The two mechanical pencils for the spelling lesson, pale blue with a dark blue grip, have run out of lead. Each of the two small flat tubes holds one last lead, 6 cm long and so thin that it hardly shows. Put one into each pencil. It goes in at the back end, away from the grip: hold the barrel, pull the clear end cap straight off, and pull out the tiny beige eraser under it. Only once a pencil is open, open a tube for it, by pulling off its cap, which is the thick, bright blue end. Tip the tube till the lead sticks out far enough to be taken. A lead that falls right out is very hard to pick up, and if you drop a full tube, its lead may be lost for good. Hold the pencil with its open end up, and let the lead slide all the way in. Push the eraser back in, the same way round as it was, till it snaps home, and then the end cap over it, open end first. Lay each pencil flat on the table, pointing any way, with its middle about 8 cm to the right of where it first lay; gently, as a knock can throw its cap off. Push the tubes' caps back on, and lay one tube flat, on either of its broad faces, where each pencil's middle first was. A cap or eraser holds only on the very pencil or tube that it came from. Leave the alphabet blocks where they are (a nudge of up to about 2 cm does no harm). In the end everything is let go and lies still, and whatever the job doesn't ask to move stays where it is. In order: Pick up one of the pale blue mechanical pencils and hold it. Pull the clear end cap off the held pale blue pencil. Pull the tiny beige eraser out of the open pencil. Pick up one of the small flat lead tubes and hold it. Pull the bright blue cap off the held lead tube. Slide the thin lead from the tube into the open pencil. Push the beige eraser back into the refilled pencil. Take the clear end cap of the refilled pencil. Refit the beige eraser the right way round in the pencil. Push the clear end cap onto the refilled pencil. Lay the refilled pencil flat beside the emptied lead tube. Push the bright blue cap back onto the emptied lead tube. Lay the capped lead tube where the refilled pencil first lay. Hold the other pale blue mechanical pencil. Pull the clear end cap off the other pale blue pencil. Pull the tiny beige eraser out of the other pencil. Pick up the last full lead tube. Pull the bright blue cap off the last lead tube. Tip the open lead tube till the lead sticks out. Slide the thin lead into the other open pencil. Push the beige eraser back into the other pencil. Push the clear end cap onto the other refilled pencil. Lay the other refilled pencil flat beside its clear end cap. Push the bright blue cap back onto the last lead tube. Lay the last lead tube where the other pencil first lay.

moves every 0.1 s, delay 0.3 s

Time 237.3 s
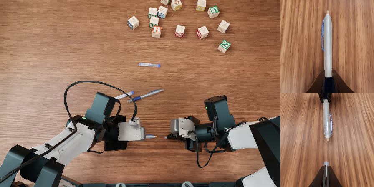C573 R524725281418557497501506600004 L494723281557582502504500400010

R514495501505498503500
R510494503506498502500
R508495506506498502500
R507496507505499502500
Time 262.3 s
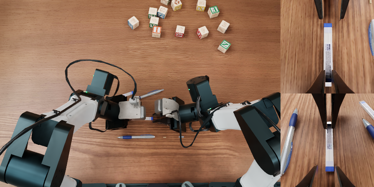C573 R511723296418557497499504600021 L495723296559581501502500400010

L499504496
L499504496
L499504496
L499503496
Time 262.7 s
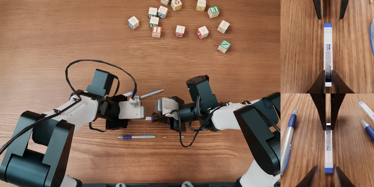C573 R511722296417556498499503600021 L495723297559581501502500400010

L499502497
L499502497
L499502498
L499502498
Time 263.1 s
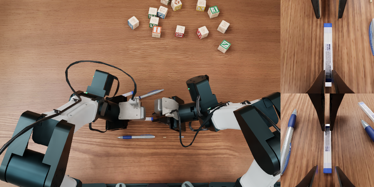C573 R511722296417556498499503600021 L495723296559580501502500400010

L499502499
L499502499
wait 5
R500502500
R499503500
R498505501
R498505501
R498504500
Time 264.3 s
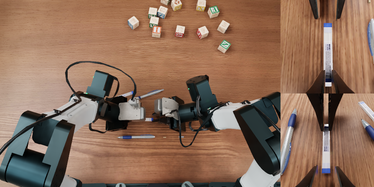C573 R511723296418557497499504600021 L495724296560580501501500400010

R499503500
hold
hold
hold
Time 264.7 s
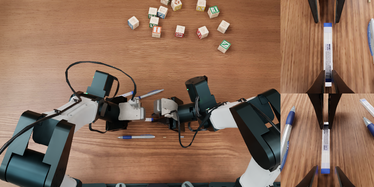C573 R510724296417556497499503600021 L495724296560580501502500400010

hold
hold
R500501499500501500495
R500501499500501500495
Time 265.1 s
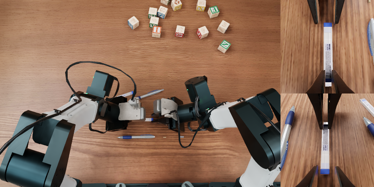C573 R510725297417556497499503600021 L495724296560580501502500400010

R501502497499500499492
R502502497499500499492
R502502498500500499494
R503502500500501499495
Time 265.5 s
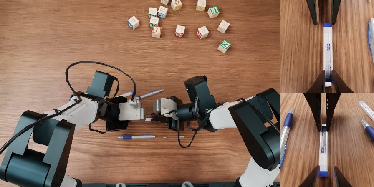C573 R509724297417556498499502600016 L495724296560580501502500400010

R503502500500501499495
R503502500500501499495
R502502500500501499495
R502502500500501499506
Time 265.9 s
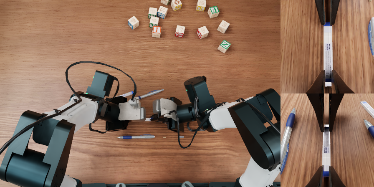C573 R509724296417556497499503600008 L495724296559581501502500400010

R502502500
hold
hold
hold
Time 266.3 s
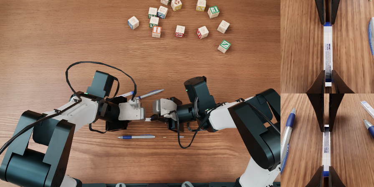C573 R509724296417556497499503600008 L495724296559581501502500400010

hold
R502501499 L499497500
R503501499 L498496499
R505500499 L496492500500500504500
R507500499 L493489500500500508500
R509500501 L492485504502500513500
R511499502501499500500 L494482512506500514500
R518497501 L497483519509500511500
R524496500 L499485521509499507500
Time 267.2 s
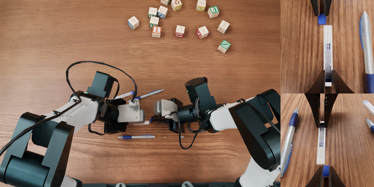C573 R510724295417555496498504600008 L493724293556583497502495400010

R531495502504498500500 L501489520508498504500
R535495504505497501500 L502491519507498502500
R533495507507497502500 L501492517506498503500
R529495512510496502500 L501492516506498504500
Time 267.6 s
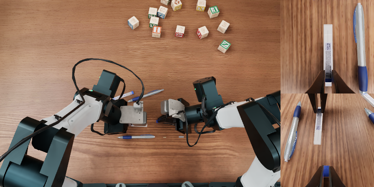C573 R517724294417556495500508600008 L491723291544590495499494400010

R517497515511496501506 L502490516505498505500
R507497517512496502506 L503488516505498506500
R500496515510497503500 L504487517505498507500
R500500500500500500500 L500500500500500500500
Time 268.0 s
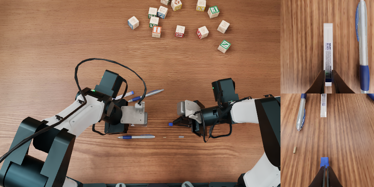C573 R529725293418557494501512599004 L491723292540592496499495400010

R500500500500500500514 L500500500500500500500
R500500501500500500505 L500500498
R500498502 L501498501
R500498503 L501498503
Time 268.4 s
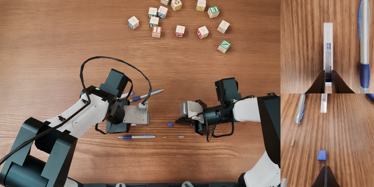C573 R530725293418557495499508600004 L491723292533594496499496400010

R500498504 L501498503
R500498504 L501498503
R499494504502500500519 L501498503501500499514
R499490505502500501519 L501499503501500499514
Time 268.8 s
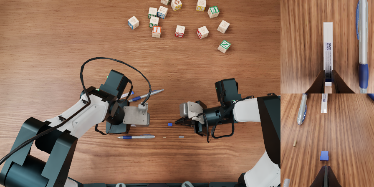C573 R530725293418557495499508600003 L490723291533594495499496400010

R492486506504501503510 L502498503501500498510
R484483507505501505500 L503498502
R477482503505501508500 L504497501501501495500
R474483499502500510500 L505497501501501492500
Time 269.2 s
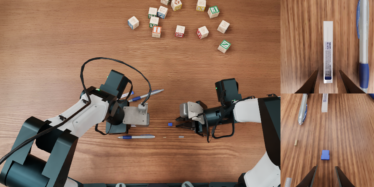C573 R530725293418557494499509600021 L490724291533594495499495400023

R476486495499500509500 L505497501501501491500
R481486496498500508500 L504496501501500492500
R484487495497499508500 L504495501502500488500
R485487496498498508500 L504495502503500485500
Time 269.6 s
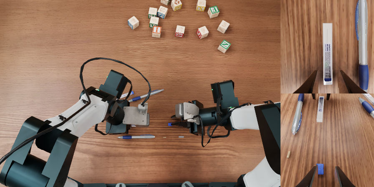C573 R525723294417556501501500600021 L491724291535593495498495400025

R484488495499497508500 L504493501503500484500
R486489495499497507500 L505492501503501486500
R490490494498497506500 L504491500503500484500
R492491495498497505500 L504491501503500480500
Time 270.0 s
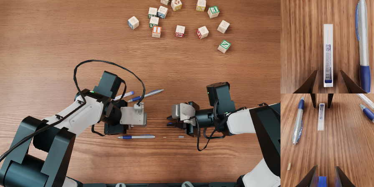C573 R522722293415553502502500600021 L491724291544590496499496400025

R493491496499497505500 L503493500503500482500
R493490497500497505500 L503494500502500485500
R493490498500496505500 L504496499501501490500
R492490499501496505500 L503498499501501493500
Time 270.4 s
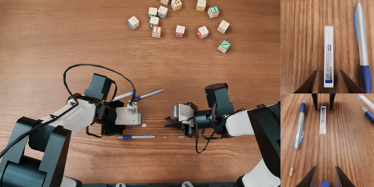C573 R521722293415553501503501600021 L491724291556583498500498400025

R492489499501496506500 L503499499501501495500
R493490500501497505500 L502499499501500496500
R495491502501498504500 L501499500501500497500
R496493503501499503500 L501498501
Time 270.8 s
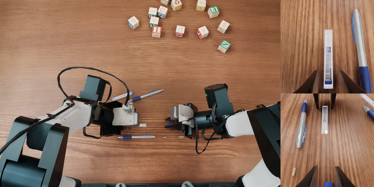C573 R521722292415552500502503600021 L491724291562578499500498400025

R497494504 L501498501
R498496504 L501498501
R499498503 L501498501
R499499502
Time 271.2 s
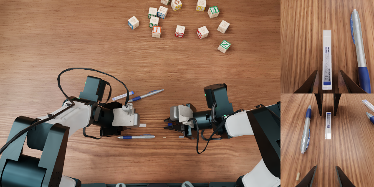C573 R520721291413549498500503600021 L491724291563578498499499400025

hold
hold
hold
hold
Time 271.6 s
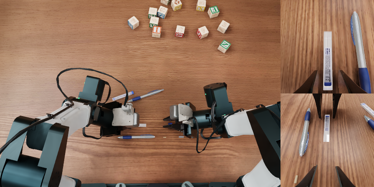C573 R519720292412548499500502600021 L492723291564577499500499400025

L500501500
L500502500
L500502500500500500495
L500502500499500500495
L500502500499500500495
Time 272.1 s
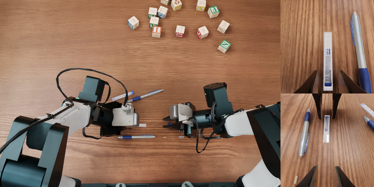C573 R519720292412548499500502600021 L492723291564576499499499400025

L500501500499500500495
L500501500500500500495
L500500500500500500495
L500501500500500500495
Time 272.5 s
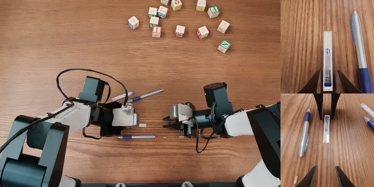C573 R519720292412548499500502600021 L492724291565576499500499400019

L500501500500500500495
L500500500500500500495
L500500500500500500495
L500500500500500500495
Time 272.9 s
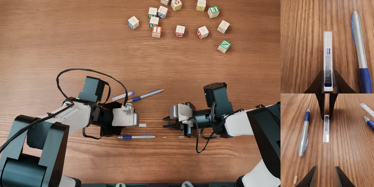C573 R519720292412548499500502600021 L492724291565576499499499400012

L500500500500500500495
L500500500500500500508
hold
hold
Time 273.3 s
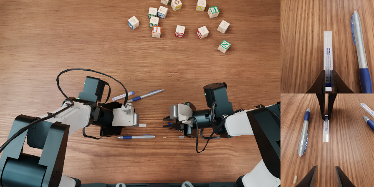C573 R519720292413549499500502600021 L492724291565576499499499400009

hold
L499499499499499501500
L497497499
L494494498499498506500
L492491499500498511500
L491488504502498515500
L491486510504498517500
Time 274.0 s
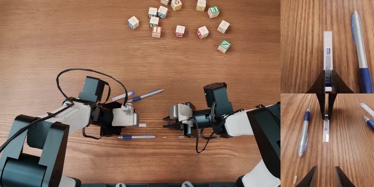C573 R519720292413549499500502600021 L491724291564576498500498400010

R500500500 L495489513506499514500
R500499501 L498492514507499510500
R498499501501500501500 L499497511505499507500
R495499502 L500498509504499506500
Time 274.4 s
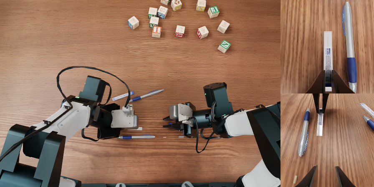C573 R519720292413549499500502600021 L488722289555584496501495400010

R491500501499500502500 L499499508503499507500
R489503499497500502500 L499499508503499508500
R490506497495501502500 L498499507503499508500
R493510495493501501500 L498498507502499510500
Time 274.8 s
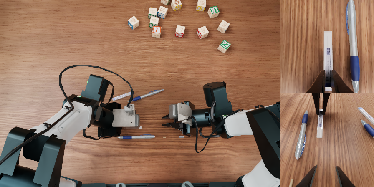C573 R517719293412547500499498600021 L488722289551586498501497400010

R495511493492501500500 L497497506502499512500
R498511493492501499500 L497497507503499511500
R500511493493501499500 L497497507503498511500
R502510494495501498500 L497496507503498512500
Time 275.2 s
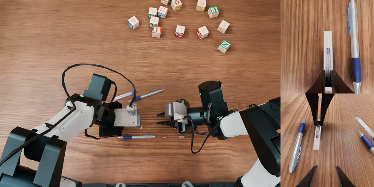C573 R513718294410543501499496600021 L489722290548587498501497400010

R502510493495500498500 L497496506503498513500
R503510493495500498500 L497495507503498513500
R503510494495500498500 L497495507503499512500
R503510494495500498500 L497496507504499510500
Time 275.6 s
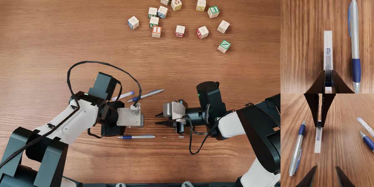C573 R512718294410543500499498600021 L489721290543590497500497400010

R503510494496500498500 L497497507504499508500
R502507495497500499500 L497497507503498507500
R502505496 L497497506503499506500
R502504497 L498497506503499505500
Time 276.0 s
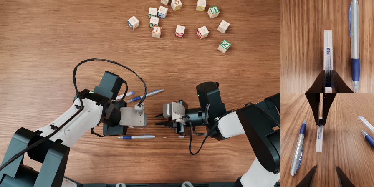C573 R512719293410543499499499600021 L489720290537593497500497400010

R501502497 L498498506503499504500
R501501498 L498498505502499503500
R501501498 L499498503
R501501498 L500498502
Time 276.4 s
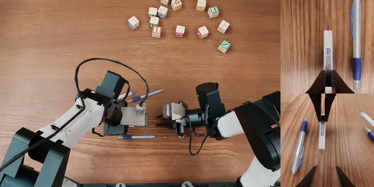C573 R513720293410544498499501600021 L489720291534594498500498400010

hold
L501499500
L502499499
L501499499
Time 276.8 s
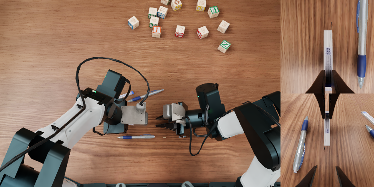C573 R513720292410544498499502600021 L488720292531595500502500400010

L501499499
hold
hold
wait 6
L502500500500500498500
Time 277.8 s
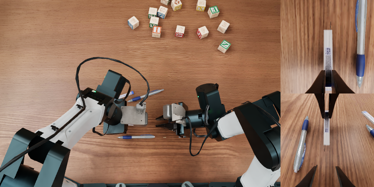C573 R513721292410544498499502600021 L488720291530595500502499400010

L503501500500500497500
L503503500500501494500
L502506500501501492500
L500509497500501489500
L497510495498500488500
L497509494498501486500
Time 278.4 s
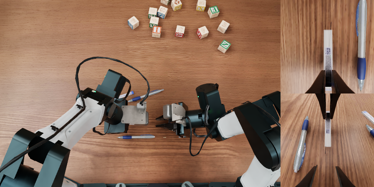C573 R513721292410544498499502600021 L490720292534594501501501400010

L498509494498502485500
L498510492497502485500
L498510491496501485500
L500508489495501489500
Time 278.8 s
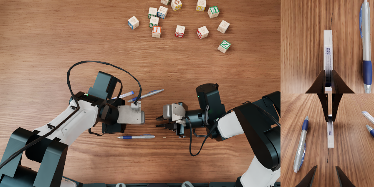C573 R513721292410544498499502600021 L489721293546589503502503400010

L502504489495501492500
L505498492496500497500
L505494493496499501500
L505493495497499502500
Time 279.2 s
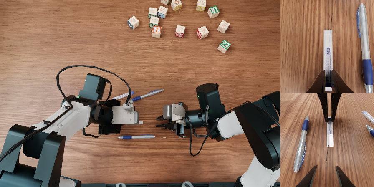C573 R513721292410544498499502600021 L489722293556583503502502400010

L506491502
L504493506
L501496505
L500498504
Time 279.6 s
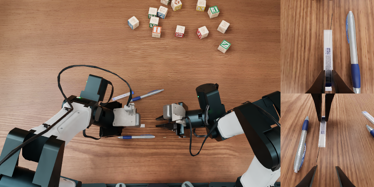C573 R513721292410544498499502600021 L491720290557582499501498400010

L500499503
L500499504
L500499504
L500499503
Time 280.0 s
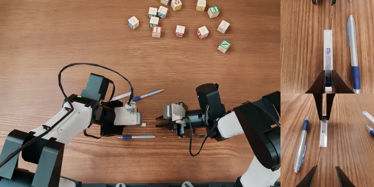C573 R513721292410544498499502600021 L491719290557582499501498400010

hold
hold
hold
R497500501
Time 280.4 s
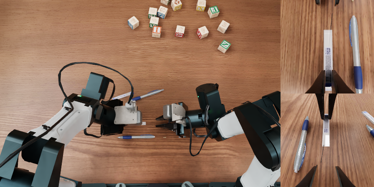C573 R513721292410544498499502600021 L491719291557582500502499400010

R494500501
R492501500
R490502498
R490503499
